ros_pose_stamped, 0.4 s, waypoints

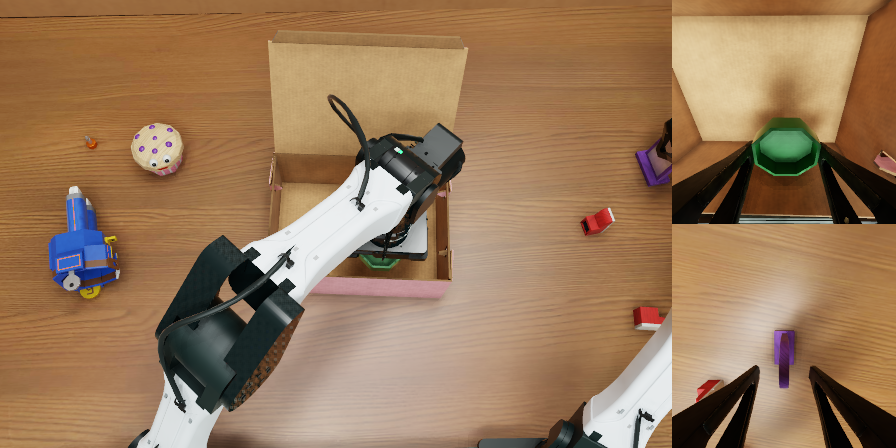R 435 -485 85, 24 4 -97, 18 -98 0, 50. L 294 -33 77, 1 1 -100, -8 -100 -1, 59. Camera 23 42 902, 35 -1 -94, -3 -100 0
right_pose: {position: {x: 0.4353, y: -0.4850, z: 0.0852}, orientation: {x: -0.988, y: -0.088, z: -0.124, w: 0.009}}
right_gripper: {position: 0.0497}
left_pose: {position: {x: 0.2937, y: -0.0326, z: 0.0771}, orientation: {x: -0.999, y: 0.039, z: -0.006, w: 0.004}}
left_gripper: {position: 0.0592}

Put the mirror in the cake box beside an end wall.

right_pose: {position: {x: 0.4381, y: -0.4841, z: 0.0796}, orientation: {x: -0.989, y: -0.082, z: -0.126, w: 0.008}}
right_gripper: {position: 0.0498}
left_pose: {position: {x: 0.2861, y: -0.0286, z: 0.0374}, orientation: {x: -0.999, y: 0.039, z: 0.012, w: 0.004}}
left_gripper: {position: 0.0187}
